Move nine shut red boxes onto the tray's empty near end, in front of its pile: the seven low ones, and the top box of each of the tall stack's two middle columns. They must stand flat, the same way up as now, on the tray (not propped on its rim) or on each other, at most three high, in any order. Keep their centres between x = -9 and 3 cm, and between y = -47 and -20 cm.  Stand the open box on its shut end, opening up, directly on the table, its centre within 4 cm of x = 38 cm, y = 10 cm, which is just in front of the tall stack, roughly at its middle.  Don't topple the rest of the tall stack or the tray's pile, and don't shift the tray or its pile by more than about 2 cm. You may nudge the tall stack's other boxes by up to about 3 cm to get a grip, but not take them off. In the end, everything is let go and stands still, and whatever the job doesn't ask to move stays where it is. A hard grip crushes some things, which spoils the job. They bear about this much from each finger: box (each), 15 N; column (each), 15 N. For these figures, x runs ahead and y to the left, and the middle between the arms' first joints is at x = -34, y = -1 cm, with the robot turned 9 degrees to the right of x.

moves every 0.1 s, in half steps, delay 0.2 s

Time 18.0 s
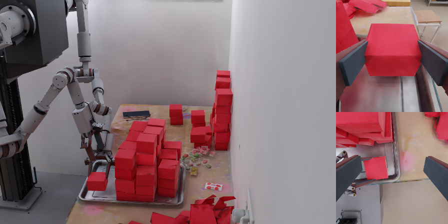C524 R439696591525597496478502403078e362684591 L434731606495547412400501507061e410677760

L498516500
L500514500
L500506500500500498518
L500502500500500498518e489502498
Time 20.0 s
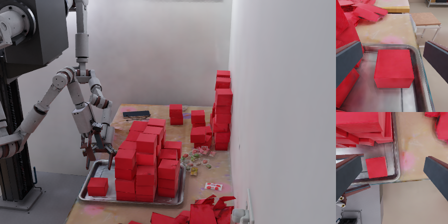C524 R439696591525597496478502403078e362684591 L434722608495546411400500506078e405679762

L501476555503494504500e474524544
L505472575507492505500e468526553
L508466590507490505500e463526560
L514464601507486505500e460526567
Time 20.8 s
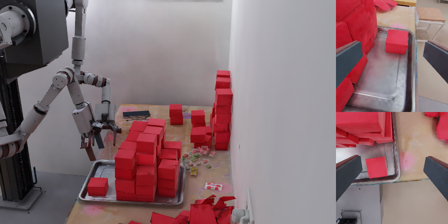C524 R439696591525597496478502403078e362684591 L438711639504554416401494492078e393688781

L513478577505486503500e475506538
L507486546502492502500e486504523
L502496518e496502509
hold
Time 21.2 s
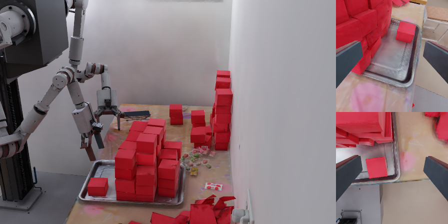C524 R439696591525597496478502403078e362684591 L441704657512557419402493480078e387690791

hold
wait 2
L538500507502492500500e513498495
L637498532507472495500e542496484
L755482572510448488500e574488471
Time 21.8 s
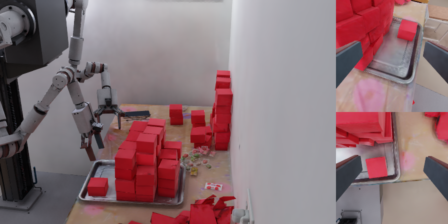C524 R439696591525597496478502403078e362684591 L443705659514558420403492478078e388690791

L837448616509426484500e598480462
L709458579504452489500e564484475
L714432604500448488500e568478472
L796392678497420484500e598462458
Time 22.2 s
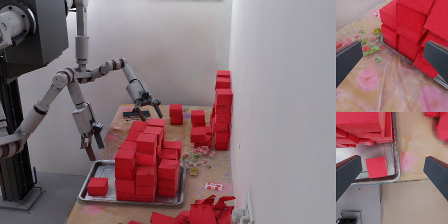C524 R439696591525597496478502403078e362684591 L493699675546560435418502443078e401687786

L698410624495446487500e570472472
L657408622492452489500e564468471
L685386673487434488500e577456464
L664376669485438487500e575454465
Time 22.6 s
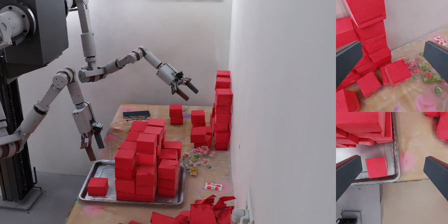C524 R439696591525597496478502403078e362684591 L538683703574554460450505414078e416681780

L587426599491466494500e545470479
L532472538495488497500e516488491
L505494507
hold
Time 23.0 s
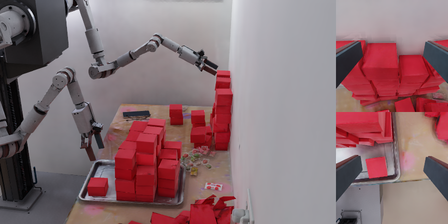C524 R439696591525597496478502403078e362684591 L564663730587546484482500402078e428674775

hold
hold
L510508500
L518514500
L522518500502498502500e530494539
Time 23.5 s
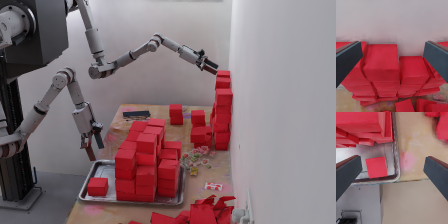C524 R439696591525597496478502403078e362684591 L565664730587546484483499402078e428674775

L522520500e536492548
L523516504
L513510504
L504514501
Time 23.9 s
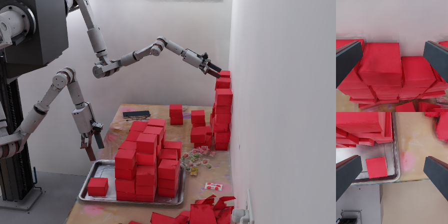C524 R439696591525597496478502403078e362684591 L569668730587547485484500401078e432673780

L500524500e506504531
L498530500e507504537
L500522502
L502510510
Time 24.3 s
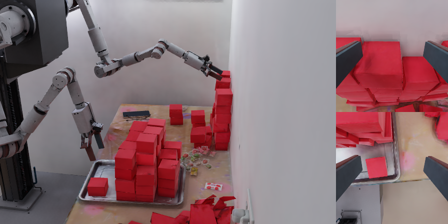C524 R439696591525597496478502403078e362684591 L570671730587547485484499401078e434673784

L504502518
L502500512
L502500512e507500523
L501500516e507500527
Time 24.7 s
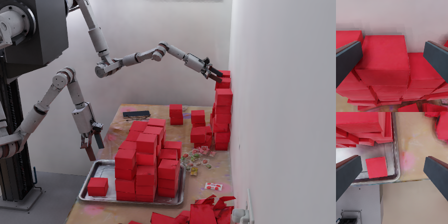C524 R439696591525597496478502403078e362684591 L571674732587547486484500401078e434674788

L502500518
L502500512
L502500510
L500502502
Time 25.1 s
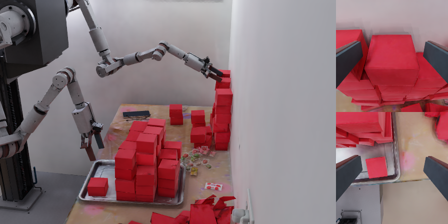C524 R439696591525597496478502403078e362684591 L571674734587547485484500401078e435674791

L499506494
L498506492
L499508496
L500508498
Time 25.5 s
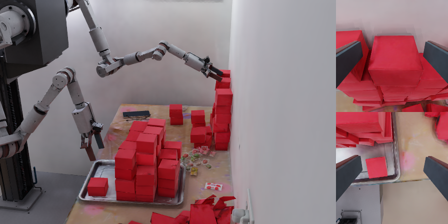C524 R439696591525597496478502403078e362684591 L571674735587547486484500401078e435674791

L498508500
L498508498
L498508498
L498506500
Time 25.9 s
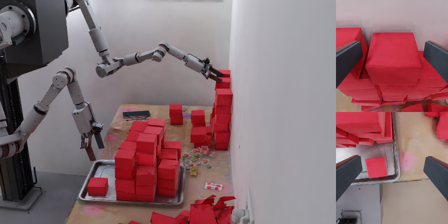C524 R439696591525597496478502403078e362684591 L571675735587547486484500401078e434674791

L500504500
L500504500
L498506500
L498506498
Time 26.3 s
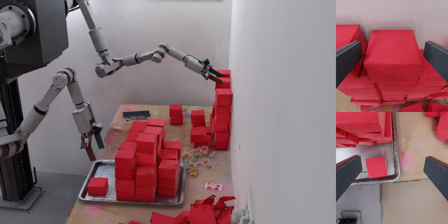C524 R439696591525597496478502403078e362684591 L571676734587547485484500401078e434674791

L500506498
L500506500
L500504500
L498504500
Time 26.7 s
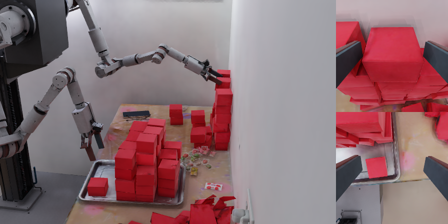C524 R439696591525597496478502403078e362684591 L571677734587547486484500401078e433675791

L498506500
L500506498
Le504500509
Le504498509
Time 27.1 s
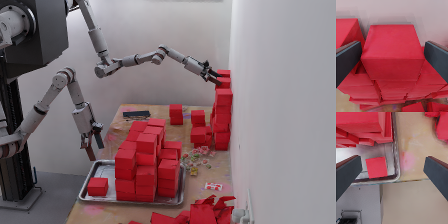C524 R439696591525597496478502403078e362684591 L570678734587547486484500401078e433675791

hold
hold
hold
L500500502500500500495
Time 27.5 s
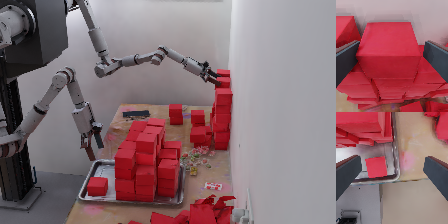C524 R439696591525597496478502403078e362684591 L570679733587547485483500401078e433675792

L500500502500500500495
L500500500500500500495
L500500500500500500495
L500500500500500500495
L500500500500500500495
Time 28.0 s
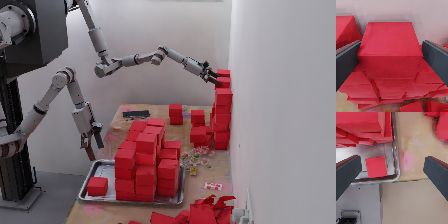C524 R439696591525597496478502403078e362684591 L570679733587547485483500401072e433675792

L500500500500500500495
L500500500500500500495
L500500500500500500495
L498500500500500500495
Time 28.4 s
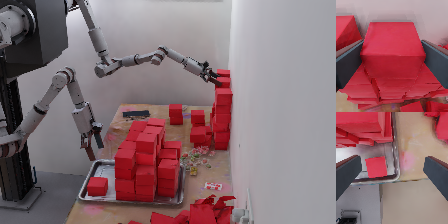C524 R439696591525597496478502403078e362684591 L570679733587547485483500401067e433675792

L500500500500500500495
L500500500500500500495
hold
hold
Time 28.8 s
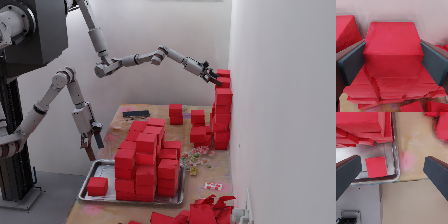C524 R439696591525597496478502403078e362684591 L570679733587547485483500401061e433675792

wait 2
L500476500500500500495
L500450500500500500495
L472432504500500498495
L442428507498500498507
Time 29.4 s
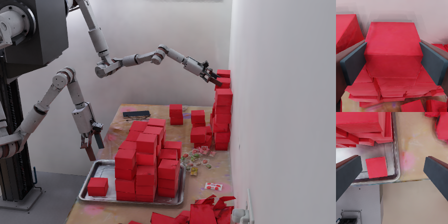C524 R439696591525597496478502403078e362684591 L570677734587548486484500401060e433675792

L432424507
L431428510
L442430507
L454432505
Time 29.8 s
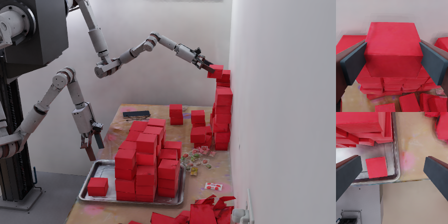C524 R439696591525597496478502403078e362684591 L559661736587547486484499401060e433675792

L478460502
L496486499
hold
hold
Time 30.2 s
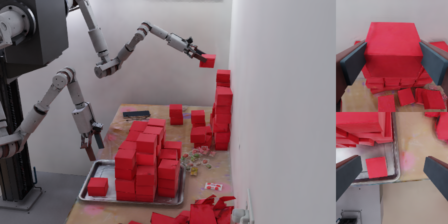C524 R439696591525597496478502403078e362684591 L551650738587546485484499401060e433675790

hold
L483524475505508503500e489506498
L430586414511528512500e459524500
L352656342515554524500e419544502
L272698297516574529500e385554505
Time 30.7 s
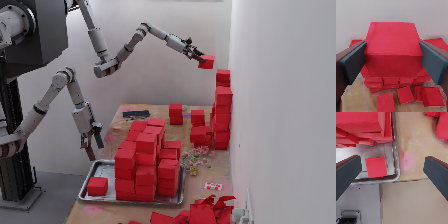C524 R439696591525597496478502403078e362684591 L547655733586548482478501402060e431676790

L345620376508546519500e423534503
L309614379504550520500e415530505
L206632332501574526500e377536506
L289590393500548520500e415522503
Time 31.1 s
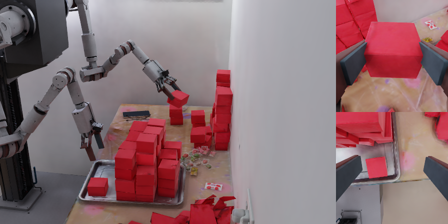C524 R439696591525597496478502403078e362684591 L511686700563564455440503420059e413684791

L306552418495542515500e423514503
L268544410491550518500e411514503
L312532436493536518500e429508502
L430508477497512507500e472502502
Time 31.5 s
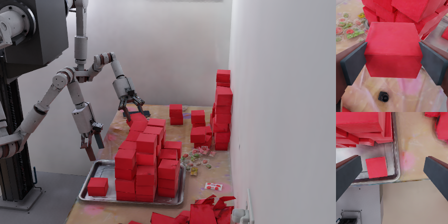C524 R439696591525597496478502403078e362684591 L461704675530569435413492451059e395689792

L487500496
hold
hold
hold
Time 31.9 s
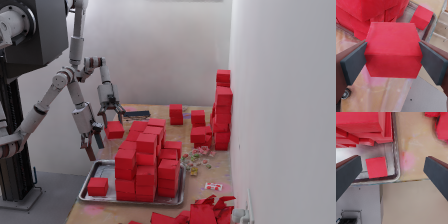C524 R439696591525597496478502403078e362684591 L445707670519570431409486461059e388690791

hold
L497502486498504498500e504500499
L489506453495512497500e516498487
L479512414493520495500e529494470
L468514380488526492500e542490457
L462518361486530491500e551486447
L461522357484532491500e557480440
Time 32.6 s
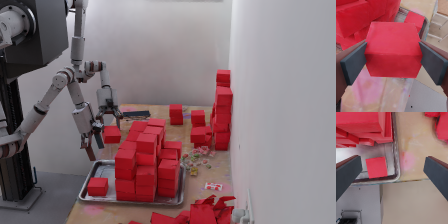C524 R439696591525597496478502403078e362684591 L442708656514565425405487472059e392689787

L466524360484530491500e561474437
L473526373486524491500e560470435
L484524389486520491500e555466438
L496522409488514490500e550466445
